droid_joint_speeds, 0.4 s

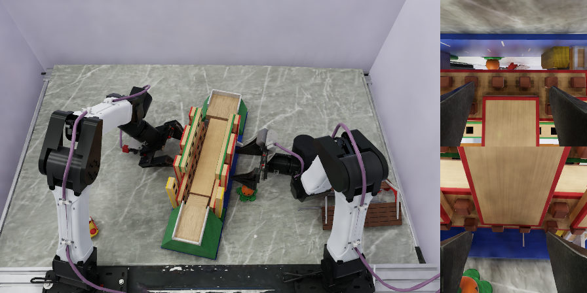R joints 14 115 29 74 -63 -11, 309 -76 70, 22 97 -9, 98 -22 3, 83. L joints -16 121 82 -51 39 -92, 348 78 62, -13 -62 -78, 97 -23 2, 83. Camera -189 9 974, 52 -4 -85, -2 -100 3

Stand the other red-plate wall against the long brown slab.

[-0.03, -0.02, -0.02, -0.01, -0.03, -0.03, 0.04, 0.01, 0.00, 0.00, -0.01, 0.00, 0.01, 0.03]
